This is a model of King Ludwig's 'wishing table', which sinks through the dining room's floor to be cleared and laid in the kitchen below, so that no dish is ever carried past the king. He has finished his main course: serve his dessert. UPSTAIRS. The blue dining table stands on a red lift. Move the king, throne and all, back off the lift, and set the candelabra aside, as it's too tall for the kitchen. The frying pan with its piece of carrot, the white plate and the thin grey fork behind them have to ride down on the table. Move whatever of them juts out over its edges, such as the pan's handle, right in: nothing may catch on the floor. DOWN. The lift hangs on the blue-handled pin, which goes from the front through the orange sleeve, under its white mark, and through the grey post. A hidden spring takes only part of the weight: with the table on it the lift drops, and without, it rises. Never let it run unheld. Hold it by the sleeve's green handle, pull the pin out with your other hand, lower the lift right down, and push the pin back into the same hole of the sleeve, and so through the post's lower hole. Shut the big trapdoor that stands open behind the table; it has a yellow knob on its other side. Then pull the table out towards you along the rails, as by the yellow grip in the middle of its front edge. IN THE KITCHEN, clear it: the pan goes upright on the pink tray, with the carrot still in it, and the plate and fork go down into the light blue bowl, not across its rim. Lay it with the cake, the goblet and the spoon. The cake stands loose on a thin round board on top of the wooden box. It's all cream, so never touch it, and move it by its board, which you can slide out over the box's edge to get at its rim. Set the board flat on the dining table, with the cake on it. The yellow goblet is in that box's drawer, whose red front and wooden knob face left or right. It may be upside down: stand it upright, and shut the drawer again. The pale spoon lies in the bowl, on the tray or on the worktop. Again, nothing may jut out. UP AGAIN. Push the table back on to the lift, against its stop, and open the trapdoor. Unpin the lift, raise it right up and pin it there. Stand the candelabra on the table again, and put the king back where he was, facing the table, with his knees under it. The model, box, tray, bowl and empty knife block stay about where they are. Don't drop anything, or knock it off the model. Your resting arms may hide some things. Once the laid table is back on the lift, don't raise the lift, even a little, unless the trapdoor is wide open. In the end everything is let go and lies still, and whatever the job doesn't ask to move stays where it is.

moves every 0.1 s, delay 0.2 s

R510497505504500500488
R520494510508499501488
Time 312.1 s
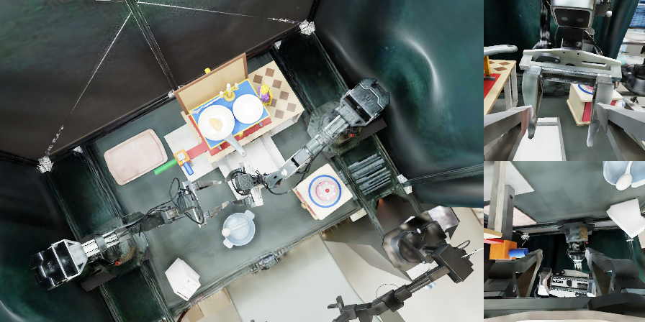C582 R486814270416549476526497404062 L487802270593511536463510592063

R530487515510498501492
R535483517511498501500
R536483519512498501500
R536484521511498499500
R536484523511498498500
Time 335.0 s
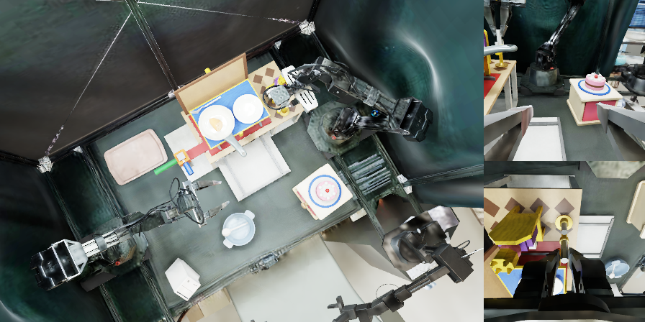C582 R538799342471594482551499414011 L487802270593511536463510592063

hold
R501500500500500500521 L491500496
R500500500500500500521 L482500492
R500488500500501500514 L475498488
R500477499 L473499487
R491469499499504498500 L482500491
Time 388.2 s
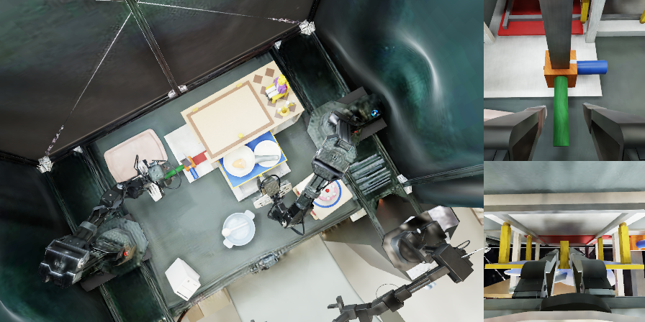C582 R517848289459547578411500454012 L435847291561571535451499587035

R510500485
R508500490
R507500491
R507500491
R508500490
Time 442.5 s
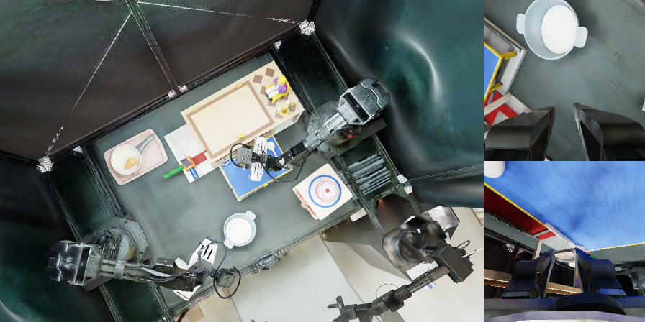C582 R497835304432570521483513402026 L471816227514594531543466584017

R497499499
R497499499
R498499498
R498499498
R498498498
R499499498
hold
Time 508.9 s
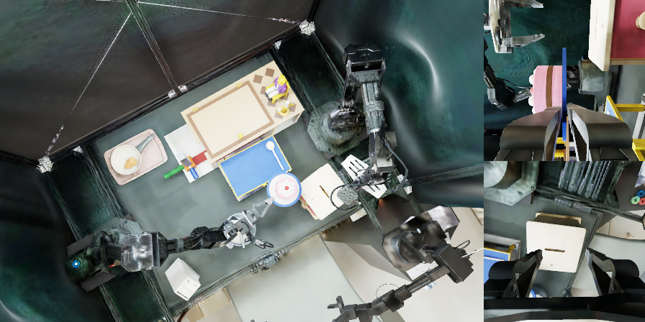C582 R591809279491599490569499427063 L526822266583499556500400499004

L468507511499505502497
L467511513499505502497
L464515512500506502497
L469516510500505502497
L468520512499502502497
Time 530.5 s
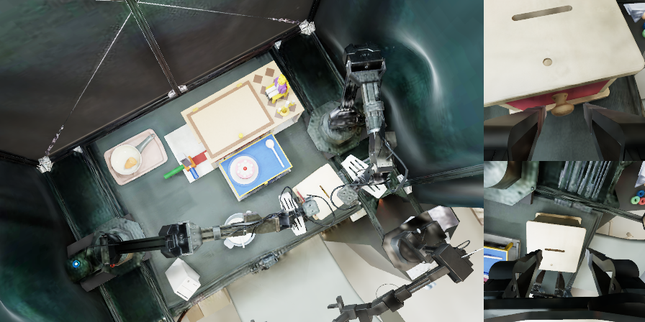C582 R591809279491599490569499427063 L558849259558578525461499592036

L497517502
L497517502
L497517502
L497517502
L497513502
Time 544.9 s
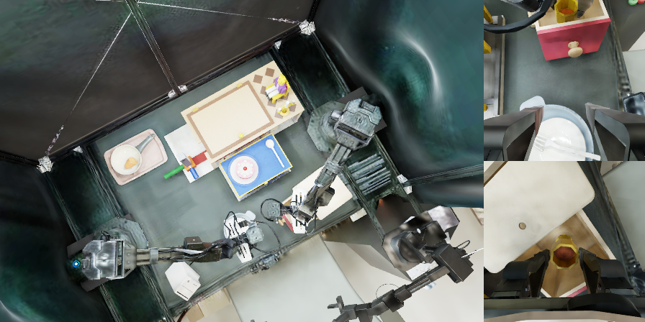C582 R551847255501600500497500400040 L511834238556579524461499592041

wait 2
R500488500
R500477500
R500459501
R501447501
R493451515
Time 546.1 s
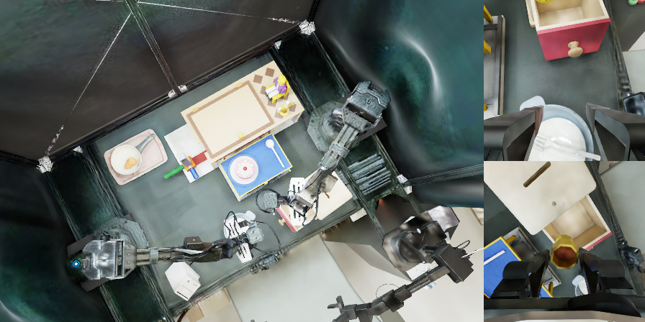C582 R545823263499600498498498400040 L511834238556579524461499592041

R489507529502501498490
R487507532
R484507539502501498490
R488507530502502498490
R489507529502502498490
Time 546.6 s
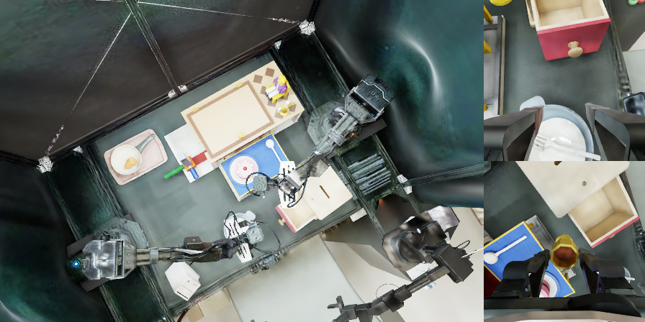C582 R537823276498600498498498400040 L511834238556579524461499592041

R489508530
R487507532
R490507525
R494510519
R495512516
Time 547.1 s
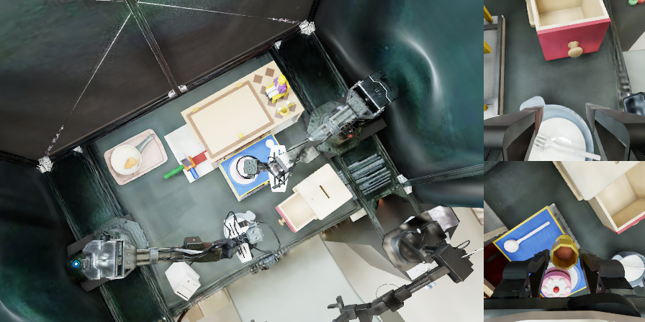C582 R530823289498600498497498400040 L511834238556579525461499592041

R496513515
R498511512
R501513507
R503515504
R504517503
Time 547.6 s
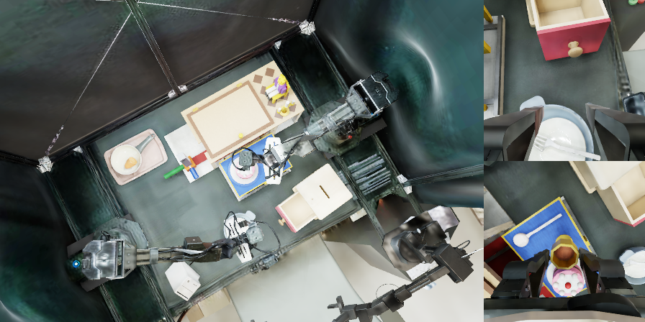C582 R527825294497600498497498400040 L511834238556579525461499592041

R504518503501500497490
R504518503501500497490
R504518502501500496490
R504515502502500496490
R504513502502500496490
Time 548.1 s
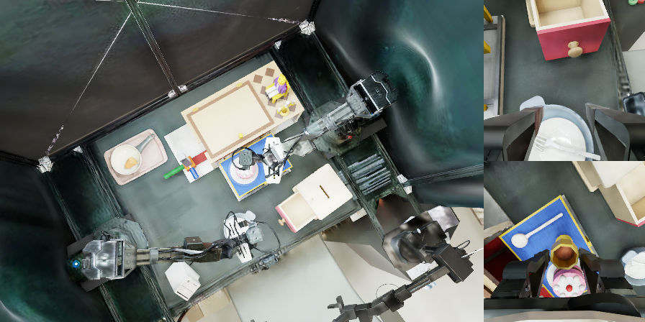C582 R526827295496600498497498400040 L511834238556579524461499592041

R505511502502501496490
R505511502502501496490
R505511502502500496490
R505511502502500496490
R504508502
R503505501
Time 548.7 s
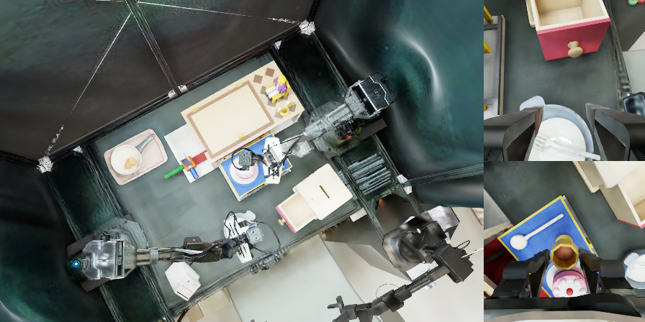C582 R527829295498600499497499400040 L511834238556579524461499592041

R501502500
hold
hold
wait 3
R501501500500500500514 L508507502501499499467
R500501500500500500513 L517513503501499498467
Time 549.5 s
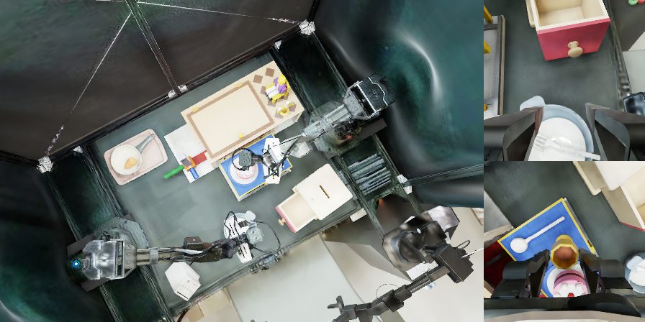C582 R527831295500600499497499400040 L511834238556579524461499592041

R500492500500500500510 L527520504501499497479
R500483500 L533522505502499496500
R498477499 L533521505502499495500
R503471498499504504500 L534520505502499495500
R509467498499508506500 L535520506502499495500
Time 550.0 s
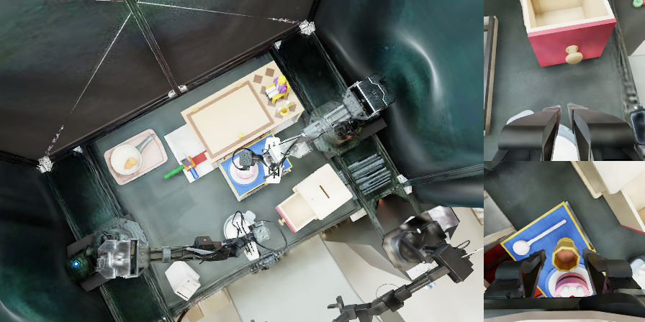C582 R528830296502600501497501400052 L518843239557578527459499591005

R510470498499507506500 L529515504501499496500
R518476497500510508500 L525509505501499497500
R526480498501515510500 L523505506501499497500
R535482499502518510500 L523500510501499497500
R538484501502518509500 L521497514
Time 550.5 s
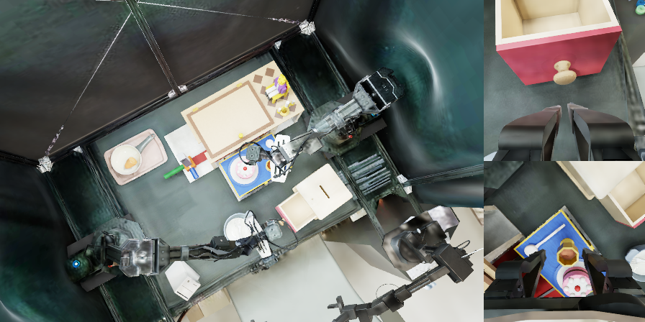C582 R534820296497600501482501402052 L530852241560575529458498591005

R537486502502518509500 L523494520
R536487503503518509500 L526494523
R529490502503514507500 L530494527
R522492502502510506500 L532492529
R511495503502505504500 L524492523499498498500
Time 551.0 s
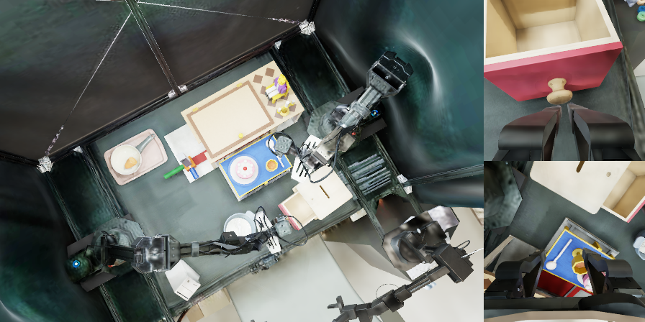C582 R550814295486599507453499412052 L539854245560574529459498591005

R505498502501502502500 L521493521499498498500
R500499502 L521491519
L521491519
L516489515499498497500
L513489513499498497500
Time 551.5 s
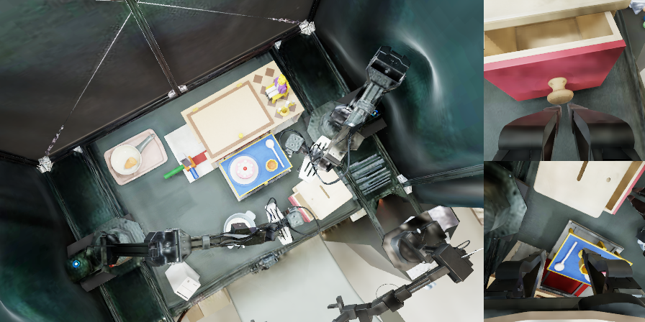C582 R554813296483598509447499415052 L548854252560575529459498591005

L512489513
L512489513
L511488512
L511489511
L511488511
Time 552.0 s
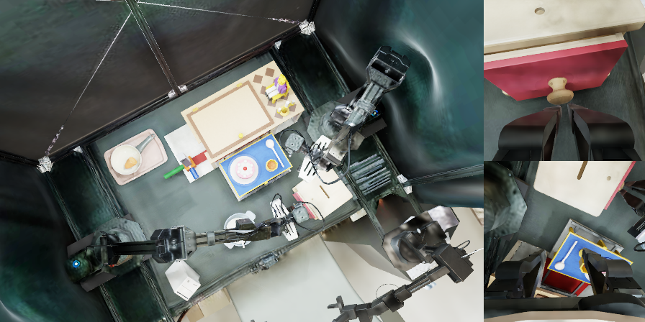C582 R554813296483598510447499415052 L553855255560575529458499591005

L510488512
L508488511
L505488509
L504488507
L504488507
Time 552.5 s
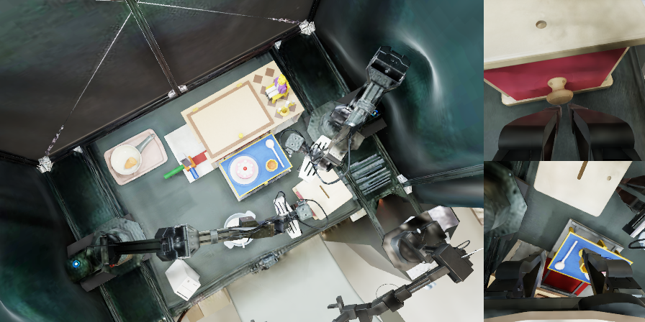C582 R554813296483598510447499415052 L555855257560575529458499591005

L504488507
L504487507
L502490506
L501492505
L501493503
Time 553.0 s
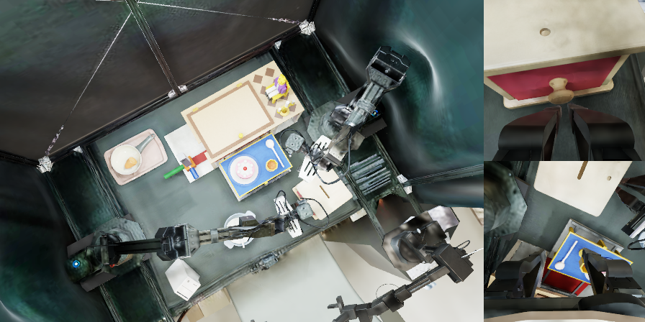C582 R554813296483598510447499415052 L556854258560574529457499590005

L501494503
L501494502
L501494502
L501494502
L501494501
L501494502
L501495501
L501494502
L501496502
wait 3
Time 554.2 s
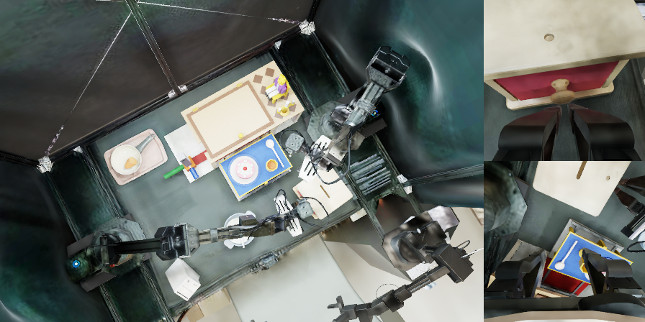C582 R554813296482598510447499415052 L556853259561574529457500590005

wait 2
L491496493
L483492488
L471491484499503503500
L462497480499505507500
L464501481498506507500
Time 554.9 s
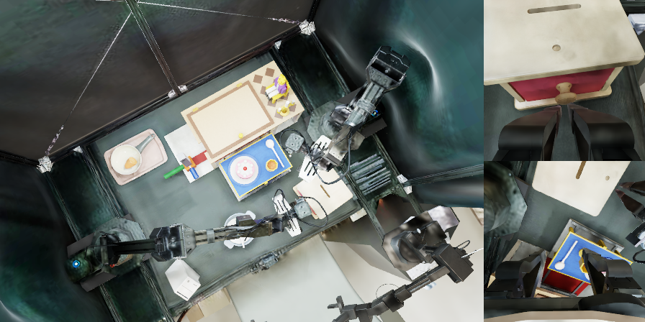C582 R554813296482598510447499415052 L554847259563572530457500590005

R499503499503501500478 L462503486498507508500
R497505497505502500478 L459503489497508508500
R495507495506502500487 L454504494496508509500
R496504496505501500500 L467507495496505507500
R493504493506503501500 L466511495496504507500
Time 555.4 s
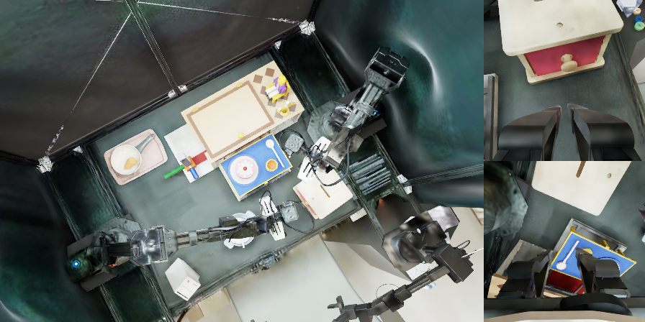C582 R554814296483598514445502416032 L539839256561576524466498594005

R491507491509504501500 L461513493496506507500
R489510489512505501500 L454511495496507508500
R492507492509503501500 L466512496496504506500
R491507491509504502500 L466514496495504506500
R489509490510505504500 L460516496495505506500
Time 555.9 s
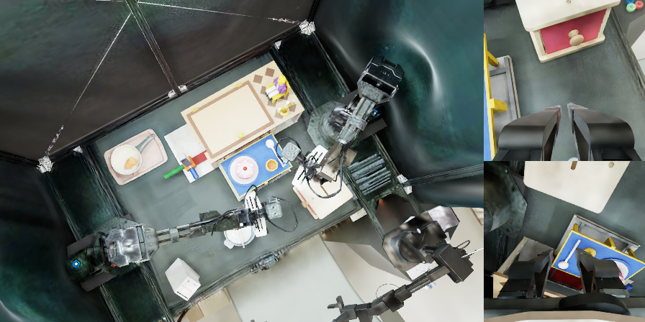C582 R551819294485595527440513421031 L525835258559579517475498597005

R488512488512505504500 L454515497495505506500
R491507491508503503500 L466516497495503505500
R491507491508503504500 L467516496495503504531
R489508490509505506500 L462518496495504504531
R488511488511505507500 L455516498495503504519
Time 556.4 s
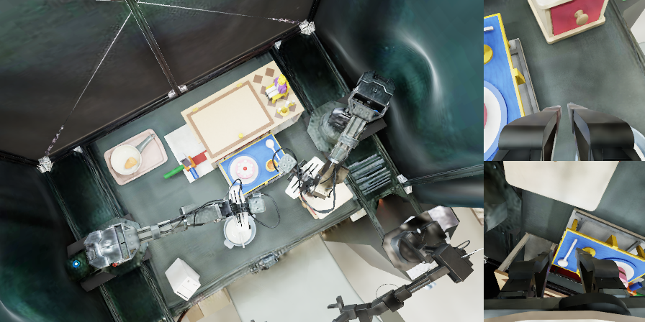C582 R547823291484589542434522428031 L511832260559580511481500598011

R491507491508503505500 L466518497495501504500
R490506490508503506500 L466518496495501503500
R488508489509504508500 L462519495495502502500
R487511488510505509500 L456518498495502502500
R491506490507503507500 L467519497495500503500
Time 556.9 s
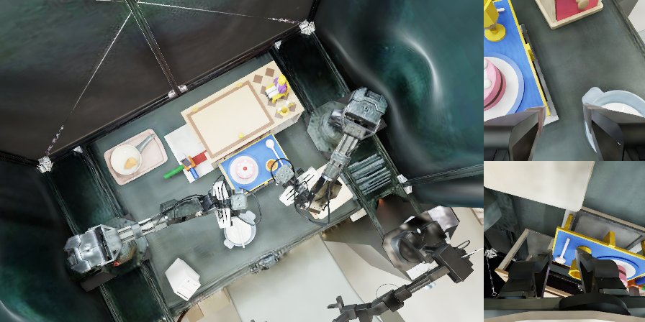C582 R543829288481581556427526437031 L497830262561579507486502599035

R490506491506503508500 L467522498495499503500
R489507489507503509500 L464524498495499502500
R487510487509504511500 L457524502495498501500
R491505490506503508500 L468523500495498502500
R490506490505502509500 L469524500495497501500
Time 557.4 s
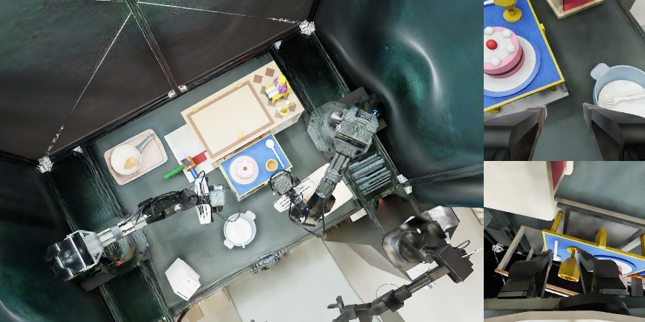C582 R538834284477570567420525446031 L483828266565576507487502599035

R489507489506503511500 L466527502495496501500
R487510487507503513500 L460528507495494501500
R491505490505502509500 L470527503495495502500
R491505490504502509500 L472529503495495502500
R489507489504502512500 L470531504495494502500
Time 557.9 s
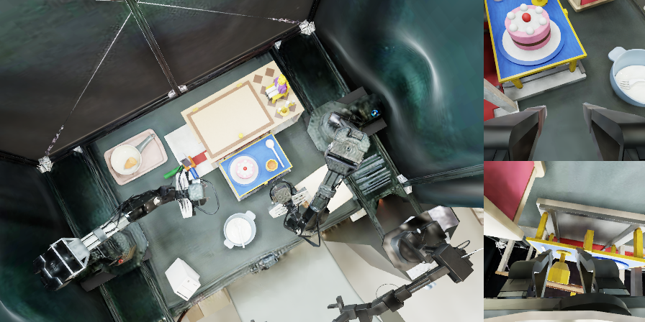C582 R533839280472559575414519453031 L469829272568572513481500598035

R488510487506502514500 L463533510495492501500
R492505490504501510500 L472530504494494501500
R493504492504501509500 L474530504493493501500
R493505492504500511500 L472533504494492502500
R492507492505501513500 L466534509494490501500
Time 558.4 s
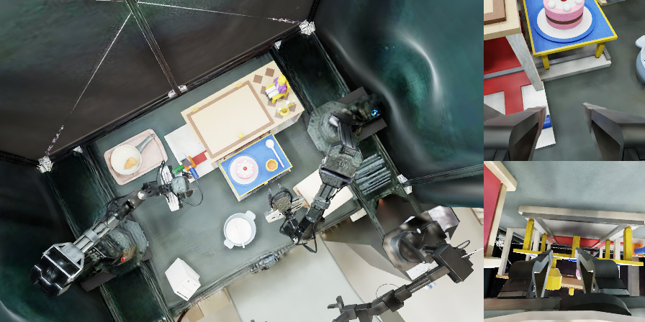C582 R529845277466549581410510457031 L457832280569569522473497596035

R495503493503500509500 L475531503493493501500
R494501499501500506500 L477530502493493501500
R493499504500499504500 L479530500494494502500
R493499507 L477531501494493502500
R494499508501500502500 L480531499493494501500
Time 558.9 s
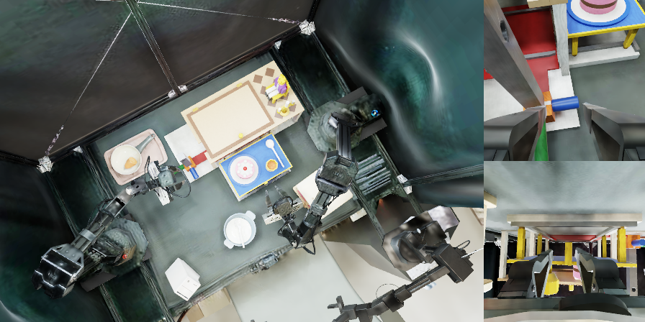C582 R527849276462540583409501458031 L446836288568566532462494592035

R494498508 L484530496492496501500
R494498510 L488529493490497501500
R494498510 L491528491490497502500
R494497510 L494528489490498502500
R495495510 L494528489489499502500
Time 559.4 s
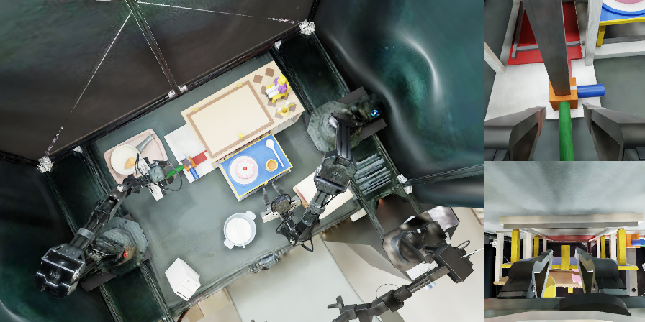C582 R524850278461539583410500457031 L439838293565565540454491588035

R495494509 L493528490489499502500
R495493508 L494526490489499502500
R495492507 L496524491490498502500
R496492505 L499522490491500501500
R497491503 L501522489491500501500
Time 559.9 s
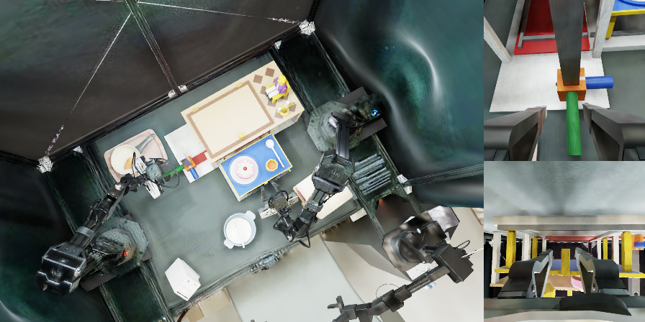C582 R523851281461538584410501457031 L435840294562567540452493587035

R498490501 L503521488492501501500
R498489500 L503521488492501501500
R499490501 L504521488492501501500
R499492501 L504520487492501500500
R500495501 L503516489493501500500
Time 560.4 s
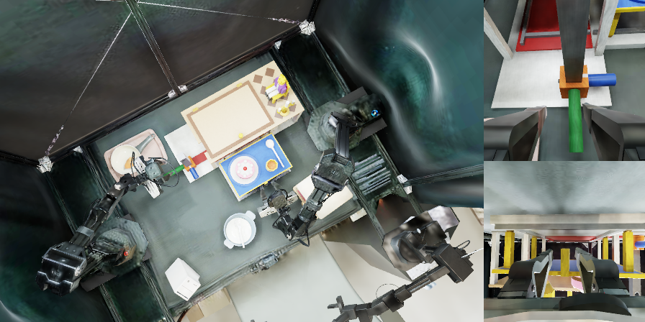C582 R522851282461538584410500457031 L434841295561568540450494587035

R500497500 L502511490495501500500
L501507493497501500500
L501504496
L500502498
hold
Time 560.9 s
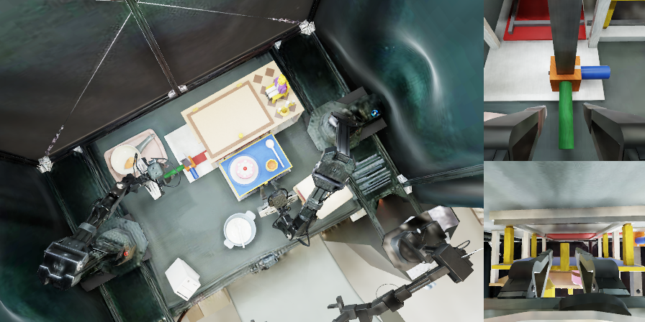C582 R522849283461538584409499458031 L435845292561570536451499587035

hold
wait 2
R500501500500500500495
R500500500500500500495
R500501500500500500495
R499501500500500500495
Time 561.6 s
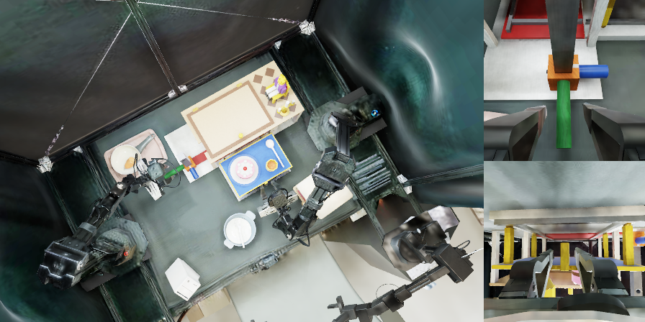C582 R522849283461538584409499458028 L435845292562571535451500587035

R499501500500500500495
R500500500500500500495
R500500500500500500495
R500500500500500500495
R500500500500500500495
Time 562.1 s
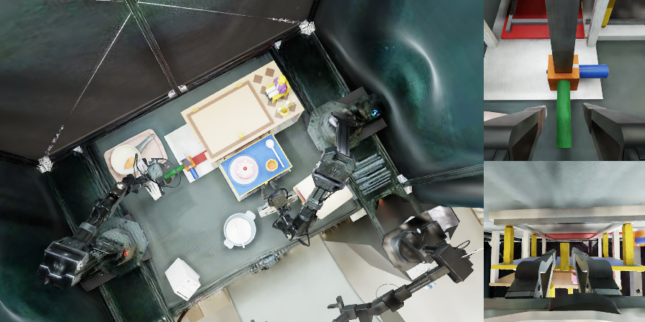C582 R522849283461538584409499458020 L435845292562571535451500587035

R500500500500500500495
R500501500500500500495
R500501500500500500495
R500501501500500499495
R500501500500500499495
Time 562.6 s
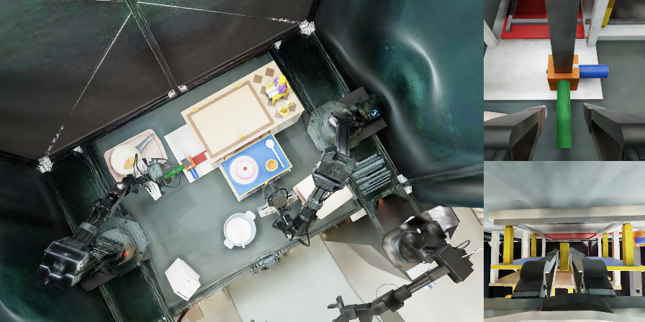C582 R522849283461538584409499458013 L435845292562571535451500587035

R501500501500500500495
R501500501500500500509
hold
R497501505
R494500511501499500500
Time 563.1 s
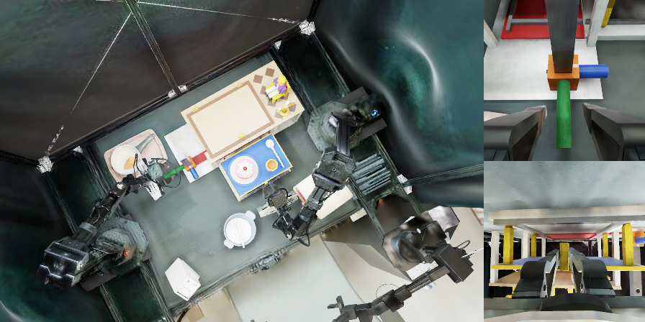C582 R522849283460538583409499457012 L435845292562571535451500587035

R490500516501499500500
R488500520500499500500
R487501521500499500500
R487500521500498500500
R487500520
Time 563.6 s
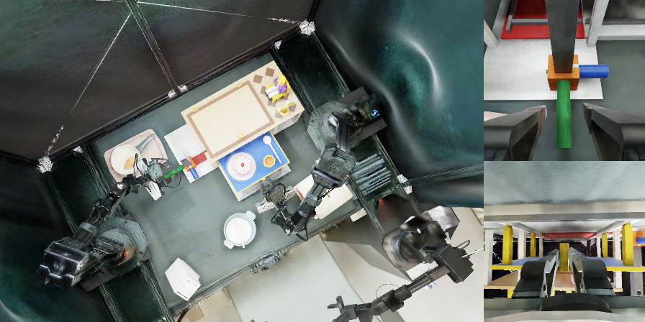C582 R519849287459538583411499455012 L435845292562571535451500587035

R487499520500498500500
R486499521
R485500522500498500500
R484500526
R483500528
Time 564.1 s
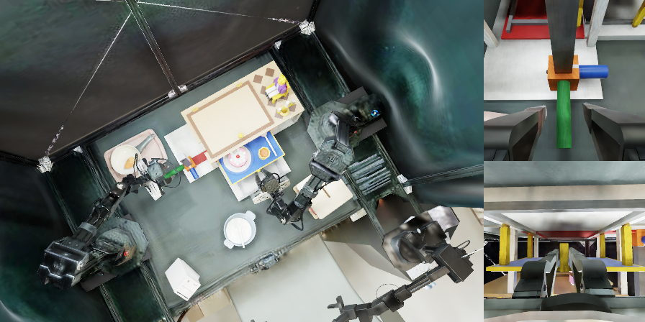C582 R514849296456539581412499453012 L435845292562571535451500587035

R482500529501499500500
R481500529
R481500529
R482500529500499500500
R488499520
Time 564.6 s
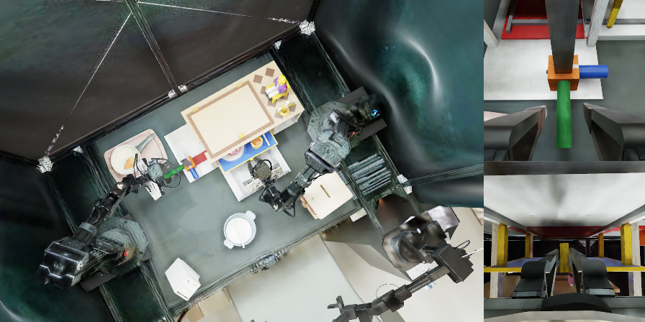C582 R507849307455538581412499452012 L435845292562571535451500587035

R490500517
R490500515
R491500513
R492499513
R492499512501499500500
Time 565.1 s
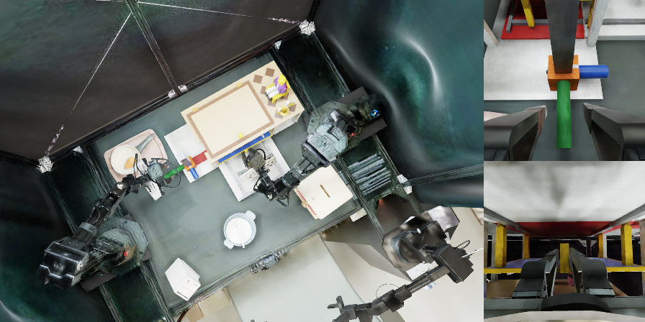C582 R502849315454539580413499451012 L435845292562571535451500587035

R493499509
R494499509
R494499508
R496500508
R496500509
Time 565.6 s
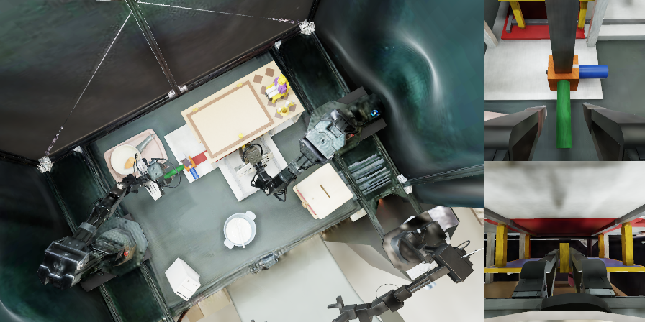C582 R499849319454538580413499450012 L435845292562571535451500587035

R495500509
R495500508
R497500506
R498500503
R499500502
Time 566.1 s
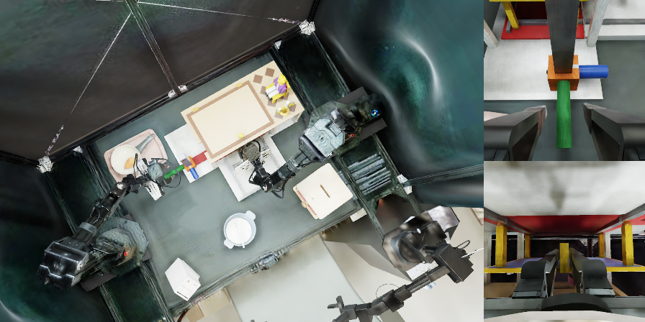C582 R498849322454538580413499450012 L435845292562571535451500587035

hold
hold
hold
hold
hold
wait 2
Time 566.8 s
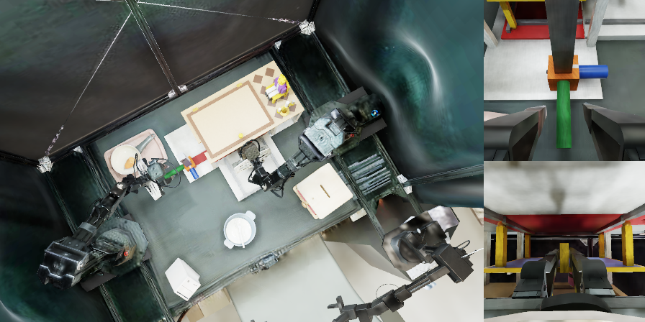C582 R498849323454538580413499450012 L435845292562571535451500587035

R501500500500500500490
R501500500
R500500500500500500517
R500500500500500500517
R500500500500500500514
hold
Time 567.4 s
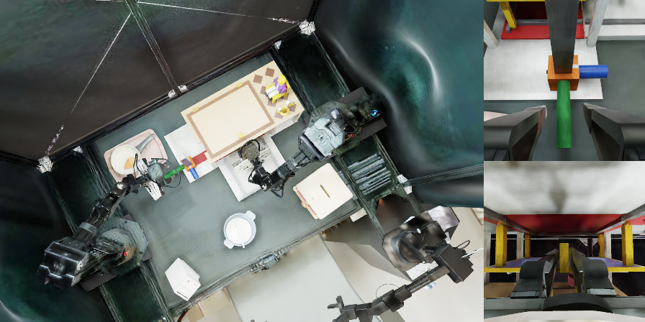C582 R497849323454538580413499450014 L435845292562571535451500587035

hold
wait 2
R506499490
R513499480
R516491470498495499500
R515484464497490498500
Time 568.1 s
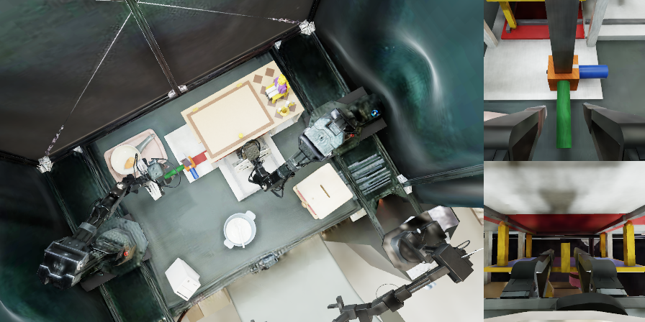C582 R499849322455538581413500451028 L435845292562571535451500587035

R511473469494484497500
R510468476493480496500
R508465479492477497500
R507464480492476498500
R506464480493476500500
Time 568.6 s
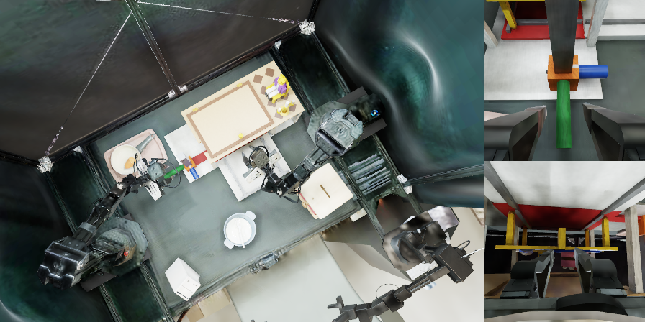C582 R504840311443545568423500436028 L435845292562571535451500587035

R505463481493476501500
R503460485494476502505
R500458489495475503505
R495466506499481503500
R489476521503488502500
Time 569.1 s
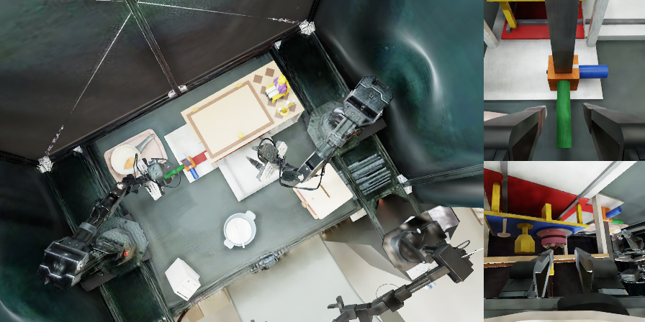C582 R507822306423550540450492414031 L435845292562571535451500587035

R487484530505493501500
R490490521504495500500
R491499515503496499500
R490506511504497499500
R490509512504497499500
